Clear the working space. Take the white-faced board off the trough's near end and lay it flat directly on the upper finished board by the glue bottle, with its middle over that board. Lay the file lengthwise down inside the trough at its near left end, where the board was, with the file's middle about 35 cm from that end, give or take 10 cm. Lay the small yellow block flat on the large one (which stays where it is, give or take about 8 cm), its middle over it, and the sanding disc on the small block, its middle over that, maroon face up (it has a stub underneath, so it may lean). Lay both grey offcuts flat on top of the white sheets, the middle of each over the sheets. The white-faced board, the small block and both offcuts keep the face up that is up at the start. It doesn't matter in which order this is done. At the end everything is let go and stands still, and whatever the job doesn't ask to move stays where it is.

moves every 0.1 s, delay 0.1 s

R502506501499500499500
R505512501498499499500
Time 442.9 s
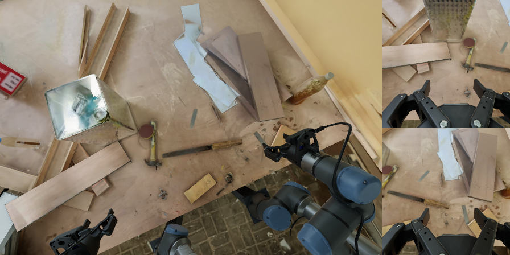C581 R581672263480587545591499542088 L413673191482587545592499539088

R511528503496498498495
R515540505494498497495
R521555507492497495491
R524562507490497494495
R526567507490496494491
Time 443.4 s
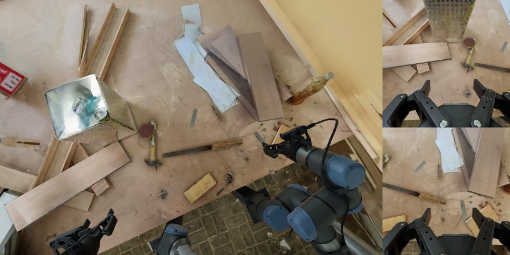C581 R589691265483592535589499546079 L413673191482587545592499539088

R526568507490496494494
R526568508490496494490
R527568508489497494494
R527567507489497494490
R527567507490496495495
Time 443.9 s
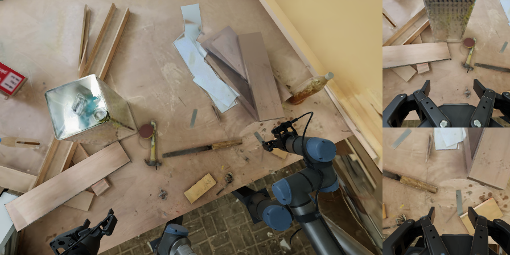C581 R601722269491598518586499551068 L413673191482587545592499539088

R526567507490496495490
R526567507490496494495
R523560506491497494492
R521553505492497495500
R515536504494498497495
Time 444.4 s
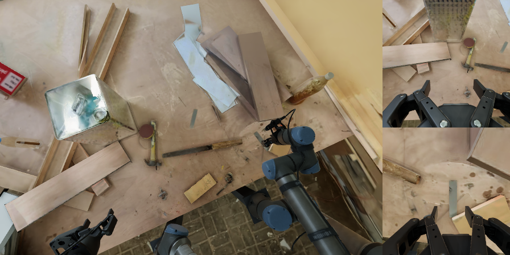C581 R611748272498600505583499556056 L413673191482587545592499539088

R510525502496499498500
R504510501
R502504501
hold
hold
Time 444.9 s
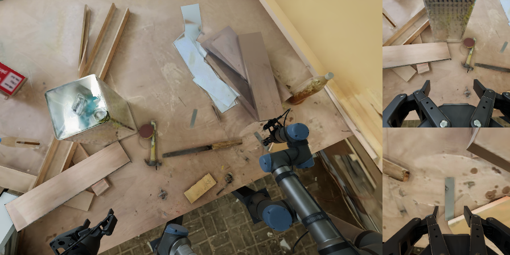C581 R614756273500600500582500557053 L413673191482587545592499539088

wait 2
R501507499
R501513498
R501526497
R501534497
R501536497
R501531498
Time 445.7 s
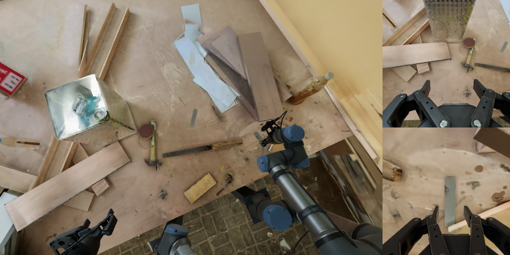C581 R615768272500600500582500557053 L413673191482587545592499539088

R501521499
R500515500
R500507500
R500504500
hold
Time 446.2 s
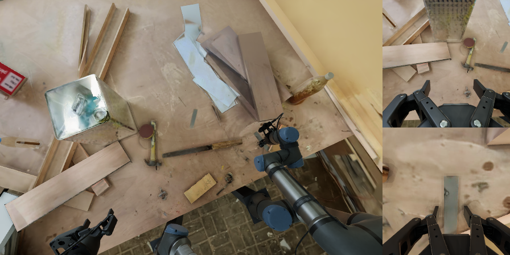C581 R615774272500600500582500557053 L413673191482587545592499539088

hold
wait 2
R500500499500500500463
R500500499500500500463
R500500500500500500464
R500499501500500500479
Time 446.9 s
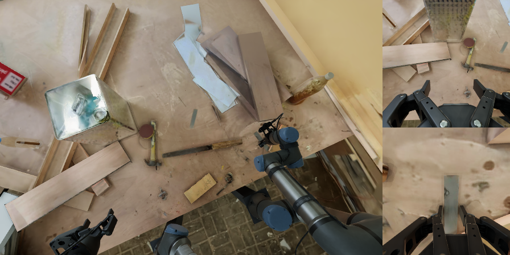C581 R615774271500600500582500557032 L413673191482587545592499539088

R500499501500500500489
R500499500500500500489
R500499500500500500488
R500499501
R500499501
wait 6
R496497505
R493495509
R492488510
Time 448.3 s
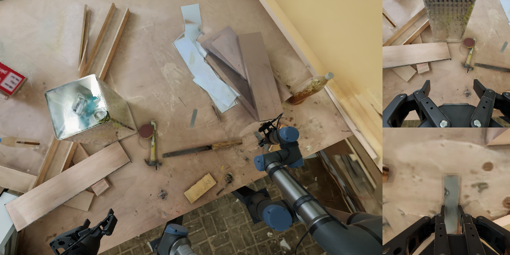C581 R614773273500600500582500557028 L413673191482587545592499539088

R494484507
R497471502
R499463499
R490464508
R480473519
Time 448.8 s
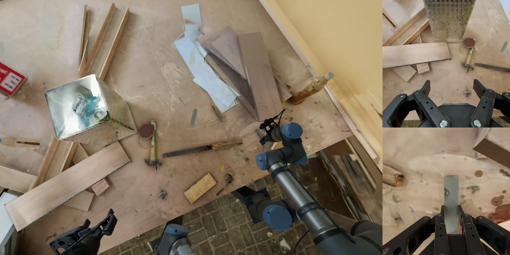C581 R612760275500600500582500557028 L413673191482587545592499539088

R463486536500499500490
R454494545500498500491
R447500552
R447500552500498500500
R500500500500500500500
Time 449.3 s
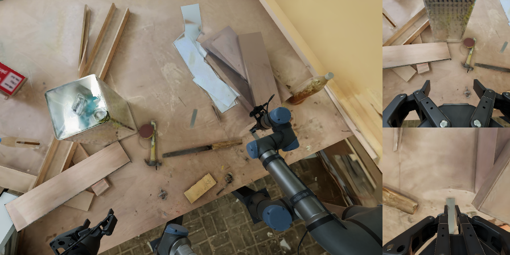C581 R592756295500600500581500558016 L413673191482587545592499539088

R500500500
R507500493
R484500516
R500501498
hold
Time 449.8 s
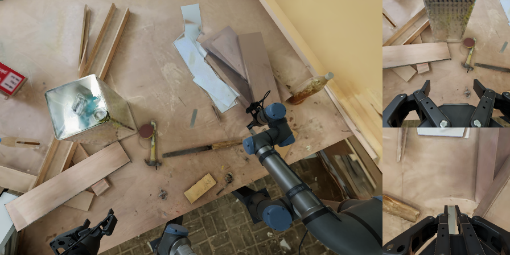C581 R592756295500600500581500558016 L413673191482587545592499539088

hold
R501500494
R503500489
R505499481500500500507
R506498477500500500507
R505496481500500500509
R504496489
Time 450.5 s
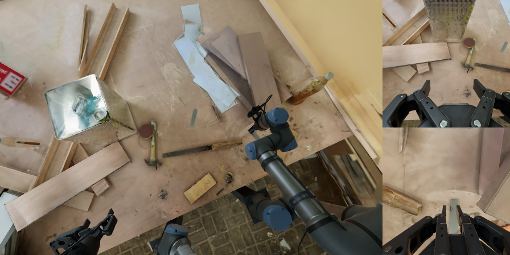C581 R594755288500600500581500558023 L413673191482587545592499539088

R511499489500499500512
R519502484500498500510
R528504478500497500523
R530505476500498500514
R525504481500498500518
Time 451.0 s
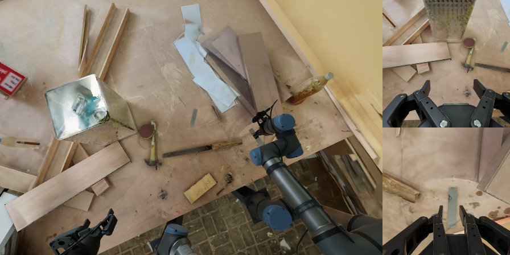C581 R602756281500600500580500560041 L413673191482587545592499539088

R517503487500499500506
R507501495500499500505
R503501497
hold
hold
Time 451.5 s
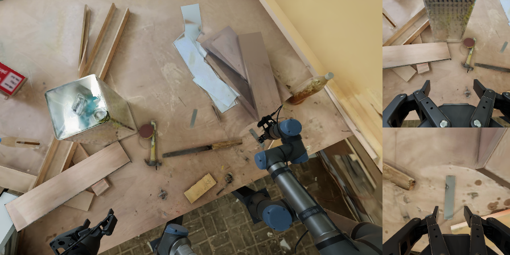C581 R607757277500600500579500561053 L413673191482587545592499539088

R500507500500501500500
R499513500500502500500
R499527499500504500500
R499535499500505500500
R500536499499503500500
R500531499
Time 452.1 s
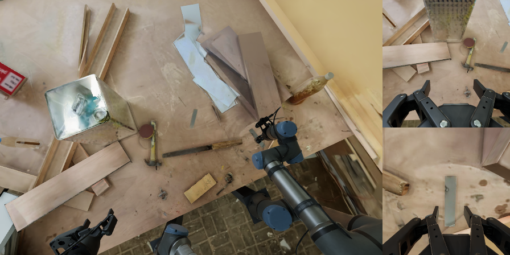C581 R607768277500600500582500557053 L413673191482587545592499539088

R500522499
R500516499
R500507500
R500504499
hold
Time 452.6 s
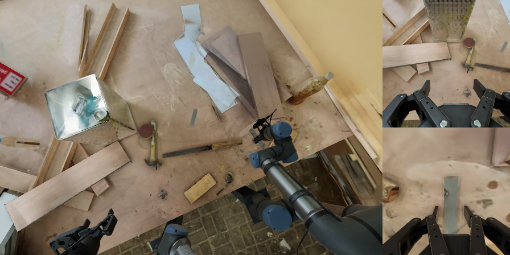C581 R607774277500600500582500557053 L413673191482587545592499539088

hold
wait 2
R500501500500500500463
R500500500500500500463
R500500500500500500464
R500500500500500500479
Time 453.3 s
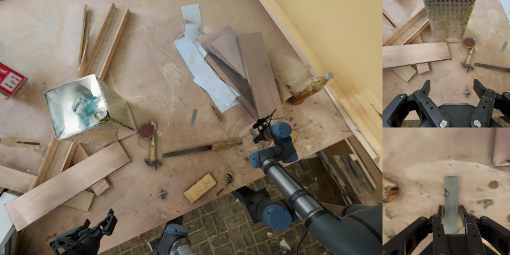C581 R607774277500600500582500557028 L413673191482587545592499539088

R500498500500500500488
R500499501501500500488
R500498500500500500488
hold
hold
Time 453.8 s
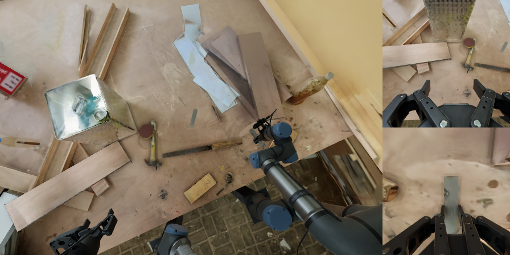C581 R607774277500600499582500557028 L413673191482587545592499539088

hold
hold
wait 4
R500494500
R500487500
R499469501
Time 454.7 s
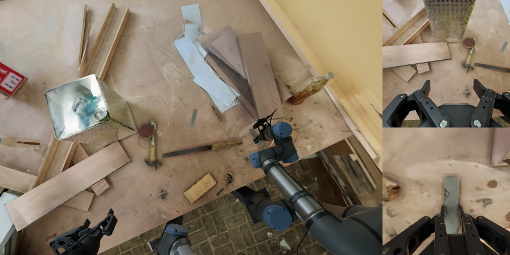C581 R607772277500600499582500557028 L413673191482587545592499539088

R498456502
R489451512
R482456520
R467472534
R459484543500499500490
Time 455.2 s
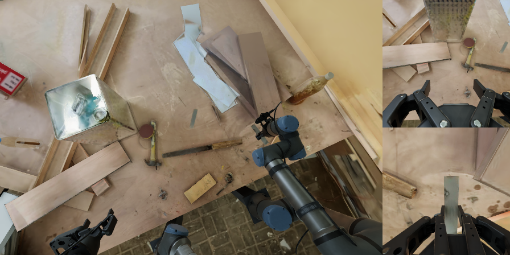C581 R603754282500600500582500557028 L413673191482587545592499539088

R451497551
R450501553500498500490
R449503553
R449503553500498500490
R449503553
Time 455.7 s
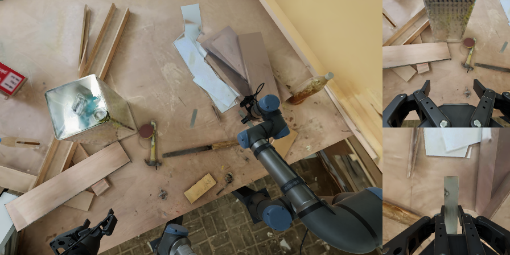C581 R581752305500600500581500559028 L413673191482587545592499539088

R449504553500498500490
R448504553
R449504553500498500490
R452509550
R455515547499498500490
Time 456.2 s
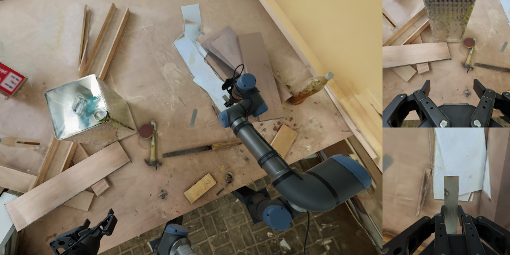C581 R556753332500600501579500561028 L413673191482587545592499539088

R467530534
R477542524
R490544509
R495537504
R499525499
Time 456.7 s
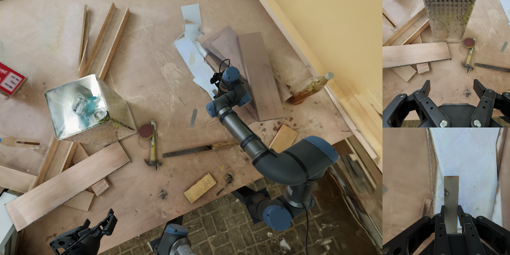C581 R546767343499600500578500562028 L413673191482587545592499539088

R500520499
R500511499500500499518
R500507499500500499518
R501504499500500499518
R501503499500500500509
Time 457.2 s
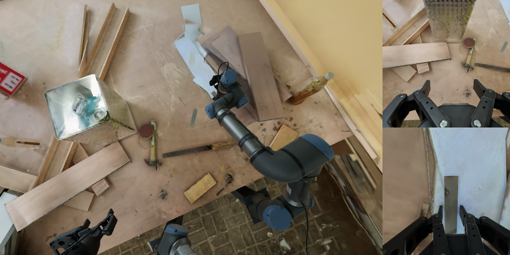C581 R546771343500600500578500562041 L413673191482587545592499539088

R501503499
R500503499
R500502500
R500502499
R501502499
R501502499
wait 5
R500494500
R500486500
R495468497500502500500
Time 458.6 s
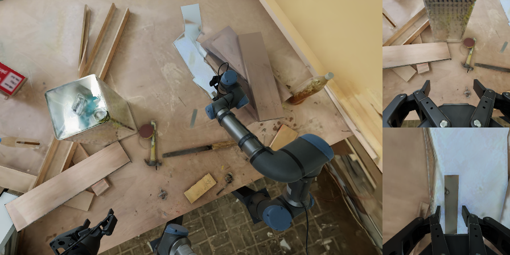C581 R546771342500600500578500562045 L413673191482587545592499539088

R491453495500505500500
R476455484500513500500
R465465476500520500500
R448483464501529500500
R442493458500533500500
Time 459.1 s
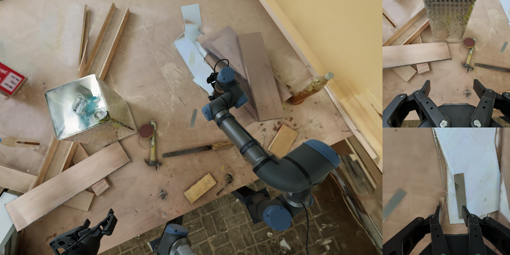C581 R535756334500600500591500542045 L413673191482587545592499539088

R437501454500536500506
R438500454500536501506
R443500458501533500507
R448500462501529500500
R464500474500520500500
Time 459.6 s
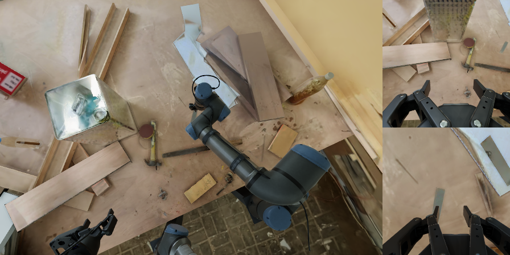C581 R508757315501600500599499490052 L413673191482587545592499539088

R475499482500514501500
R489498493500506501500
R494498497
R500498500
R500498500
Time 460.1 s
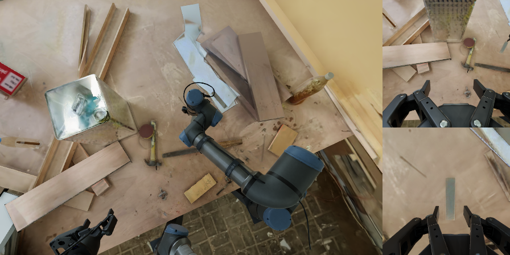C581 R502757310500600500597500478052 L413673191482587545592499539088

R500498500
R499497500
R499497500
R500498500
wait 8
R500506499
R500512499
R500526498
R500536497
R500537498
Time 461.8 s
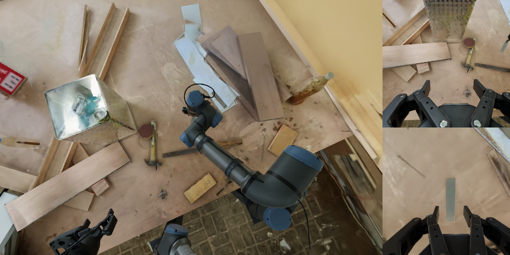C581 R502764310499600500597501478052 L413673191482587545592499539088

R500532499
R500524499
R500518499
R500509499
R500505499
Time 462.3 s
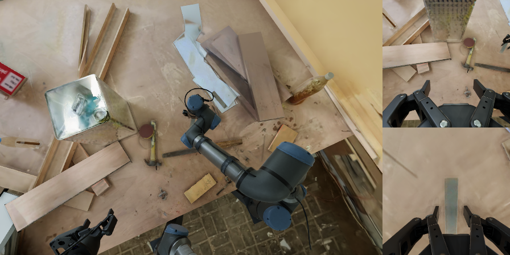C581 R502773310499600500597501478052 L413673191482587545592499539088

R500503499
R500502499
R500502500
R500502499
R499502500
R499502500
R499502500
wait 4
R500500500500500499464
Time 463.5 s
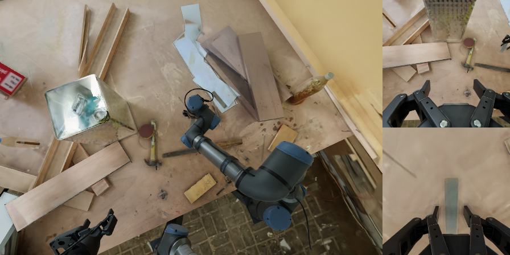C581 R502774310500600500597500478052 L413673191482587545592499539088

R500500500500500499464
R500500500500500499465
R501500500500500500480
R501500500500500500489
R501500500500500500489
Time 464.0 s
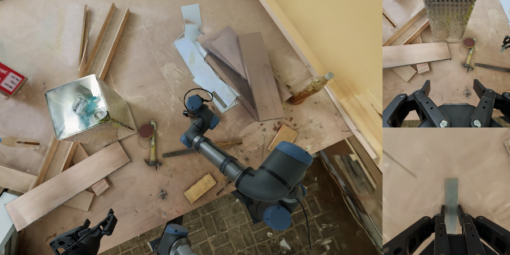C581 R502774310500600500597500478027 L413673191482587545592499539088

R501500500500500500489
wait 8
R501494500
R501487500
R502470504500497500490
R503457510501494501490
R511457526501484501490
R517466538500477500490
R525481555500467500490
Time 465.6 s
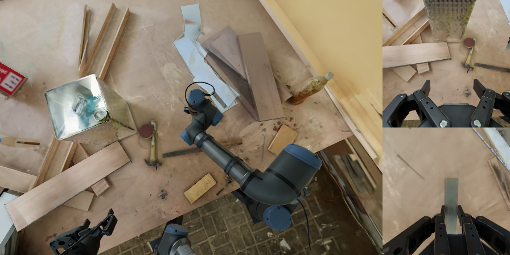C581 R505760315500600500600500490027 L413673191482587545592499539088

R529493561500462500490
R532500567500458500490
R531500567500458500490
R531501567500458500490
R532501567500458500490
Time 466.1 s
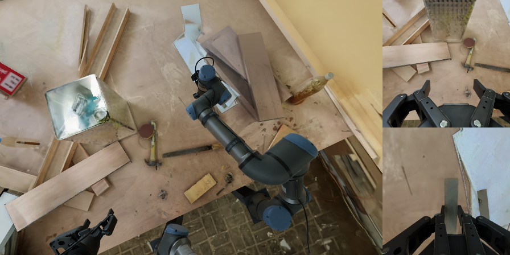C581 R520756346500600500583500556027 L413673191482587545592499539088

R531504565500459500490
R531506564500459500490
R524519550500468500490
R518529537500476499490
R509535518500489499490
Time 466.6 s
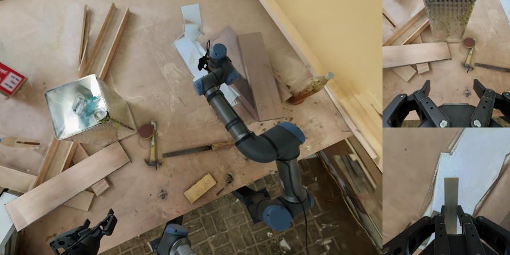C581 R531760370500600500543500590027 L413673191482587545592499539088

R504532510500495500490
R500524501
R500519500
R500509500500500500518
R500505500500500500518
